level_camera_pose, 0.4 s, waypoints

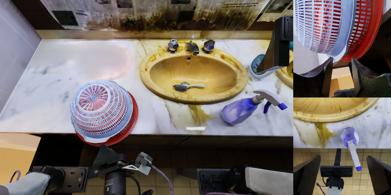R 340 259 222, 0 89 46, 100 1 -2, 87. L -133 470 46, -14 34 93, 42 87 -26, 35. Camera 558, 0 89 46, 100 0 0
R585565306500589546600501498087 L467618262486534593542587474035

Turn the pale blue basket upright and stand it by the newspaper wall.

L456622261498508600509599493035
